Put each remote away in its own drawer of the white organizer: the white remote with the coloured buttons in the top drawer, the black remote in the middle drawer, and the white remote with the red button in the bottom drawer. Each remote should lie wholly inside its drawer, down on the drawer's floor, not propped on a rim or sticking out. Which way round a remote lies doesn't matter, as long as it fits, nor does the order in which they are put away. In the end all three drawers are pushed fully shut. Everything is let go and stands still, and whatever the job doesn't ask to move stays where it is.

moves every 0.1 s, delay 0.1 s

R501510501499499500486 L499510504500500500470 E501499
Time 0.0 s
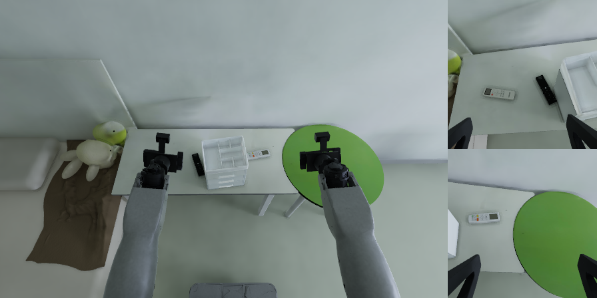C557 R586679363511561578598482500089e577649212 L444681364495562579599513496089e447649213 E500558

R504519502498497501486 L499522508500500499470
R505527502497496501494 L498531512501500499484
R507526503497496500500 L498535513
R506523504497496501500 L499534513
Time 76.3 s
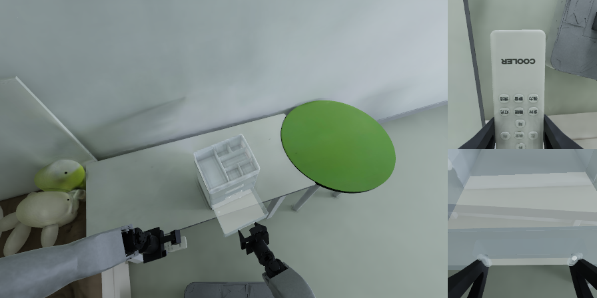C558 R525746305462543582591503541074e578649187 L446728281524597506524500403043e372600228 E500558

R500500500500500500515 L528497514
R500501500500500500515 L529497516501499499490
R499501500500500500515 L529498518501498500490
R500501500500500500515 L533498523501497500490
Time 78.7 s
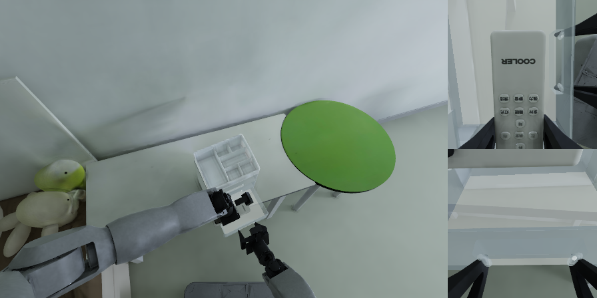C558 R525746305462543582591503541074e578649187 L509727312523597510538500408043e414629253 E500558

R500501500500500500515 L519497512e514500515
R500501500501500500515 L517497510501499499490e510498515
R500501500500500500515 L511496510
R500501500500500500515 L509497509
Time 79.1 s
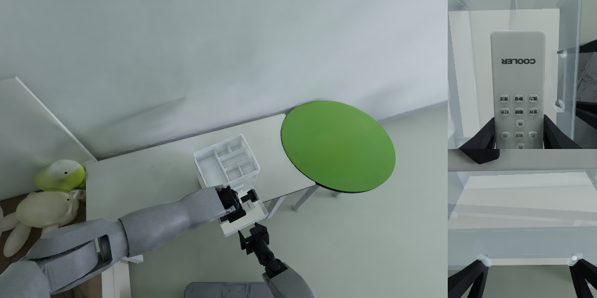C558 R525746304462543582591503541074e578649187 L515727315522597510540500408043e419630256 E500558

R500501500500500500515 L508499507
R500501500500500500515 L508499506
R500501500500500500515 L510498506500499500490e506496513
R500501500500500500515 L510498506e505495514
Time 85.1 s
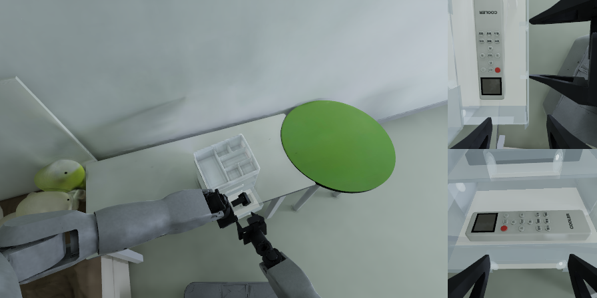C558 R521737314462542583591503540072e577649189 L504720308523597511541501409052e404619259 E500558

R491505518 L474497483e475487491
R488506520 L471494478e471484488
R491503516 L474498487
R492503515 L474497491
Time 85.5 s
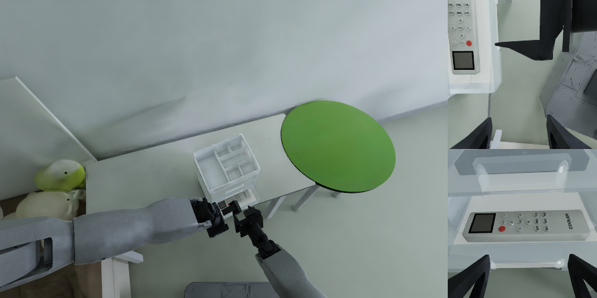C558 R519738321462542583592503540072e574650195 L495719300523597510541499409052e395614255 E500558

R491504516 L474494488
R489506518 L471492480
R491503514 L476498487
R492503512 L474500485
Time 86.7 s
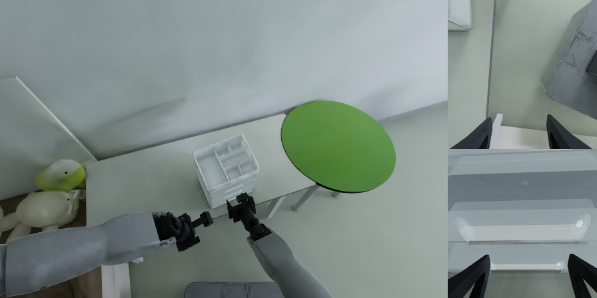C558 R513738334462542583592504540072e568651206 L472714289522597512542501409052e378603242 E500558

R512502473
R516500463
R517502462
R515498468
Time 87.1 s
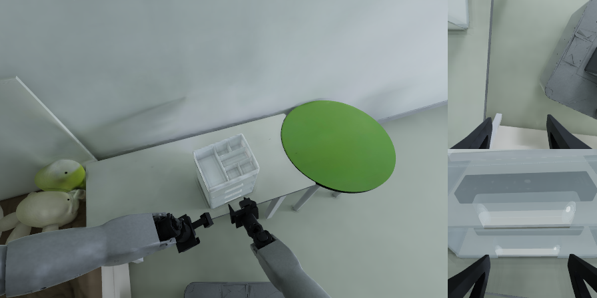C558 R515734326462541583591504540072e572651199 L473714289523597511542501409052e378603242 E500558

R512493475
R510490482
R509494486
R507497487
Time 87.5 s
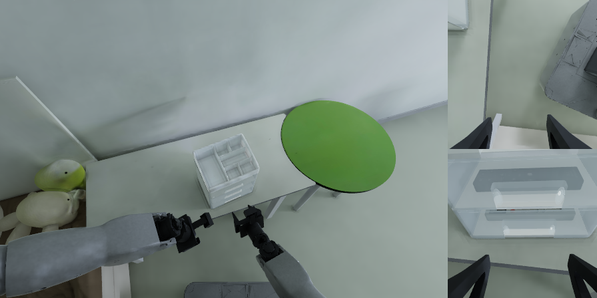C558 R518730317461541583591504541072e578649189 L473714289523597511542501409052e378603242 E500558

R506501490
R506503490
R505502491
R506501492
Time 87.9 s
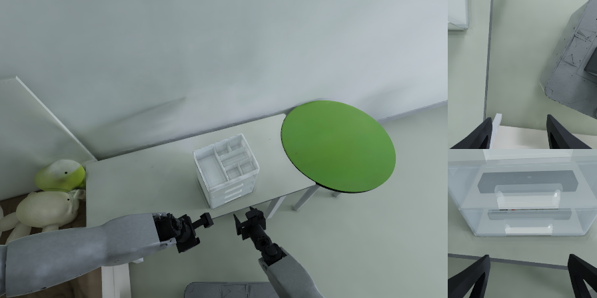C558 R520727315461541583591504541072e580648185 L473714289523597511542501409052e378603242 E500558

R505502491
R506502491
R506502492
R504505494
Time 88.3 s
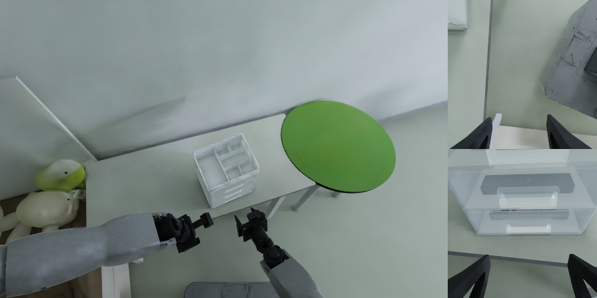C558 R520725313461541583591504541072e581648183 L473714289523597511542501409052e378603242 E500558

R504506496e497501496
R503506497
R502506496
R499506496
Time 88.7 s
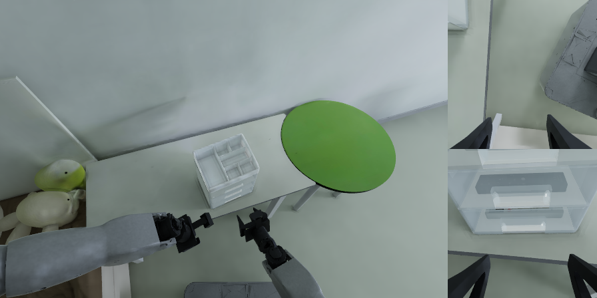C558 R523725313462541583592504540072e581647182 L473714289523597511542501409052e378603242 E500558

R499506496
R499505497
R500504498
R500503499
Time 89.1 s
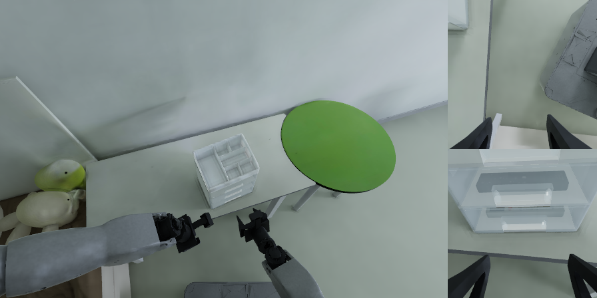C558 R523725313463542583592504540072e581647182 L473714289523597511542501409052e378603242 E500558

R500502499
R500502499
hold
hold
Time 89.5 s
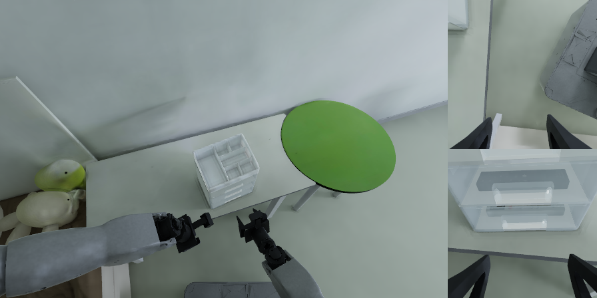C558 R523726312463542582592503540072e581647182 L473714289523597511542501409052e378603242 E500558

hold
hold
hold
hold
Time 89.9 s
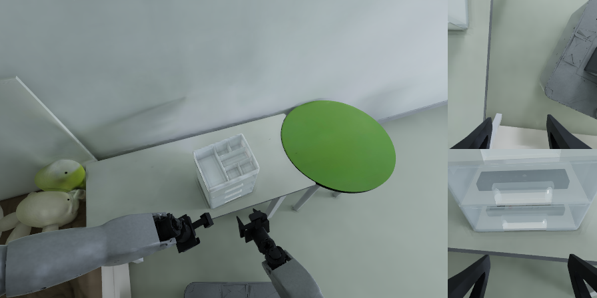C558 R523726312462542582592503540072e581647182 L473714289523597511542501409052e378603242 E500558

hold
hold
hold
hold
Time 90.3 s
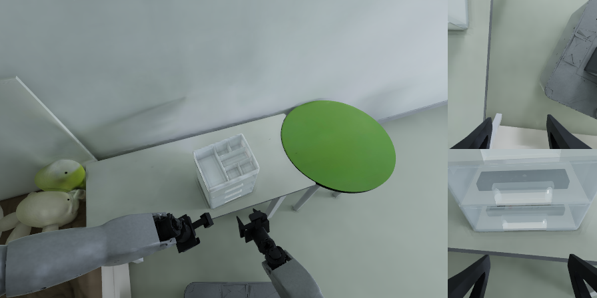C558 R523726312462542582592503540072e581647182 L473714289523597511542501409052e378603242 E500558

done
